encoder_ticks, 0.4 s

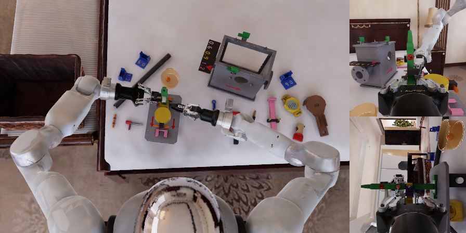R joints -16 48 -65 71 129 -24 -48, 468 7 124, 27 96 1, 1 1 -100, 20. L joints 11 -51 48 -55 -61 -27 72, 491 40 148, -9 -98 -17, -100 9 -2, 16. Camera 51 11 1278, 31 -1 -95, 0 -100 1
1869,2593,1312,2855,3515,1776,1500,20,2170,1464,2591,1427,1350,1741,2865,16

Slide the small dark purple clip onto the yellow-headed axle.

1873,2603,1313,2836,3516,1764,1495,0,2170,1464,2592,1427,1351,1742,2864,0
